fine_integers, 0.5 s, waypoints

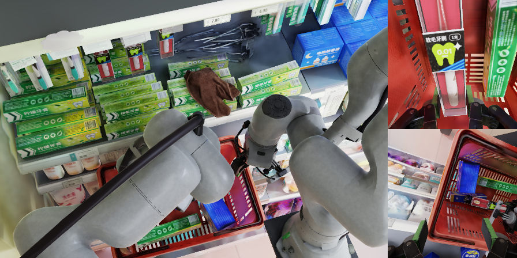R 274 -213 -76, 2 11 -99, -35 93 9, 84. L 330 83 -309, 18 24 -95, -98 3 -18, 40. Camera -268 113 1250, 47 -14 -87, -28 -96 0
27359,-21256,-7615,-5511,30519,1585,8398,32962,8337,-30927,-20049,20117,572,3967

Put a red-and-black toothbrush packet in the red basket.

27348,-21263,-7623,-5506,30519,1567,8390,31179,11466,-33469,-19053,20810,2247,0
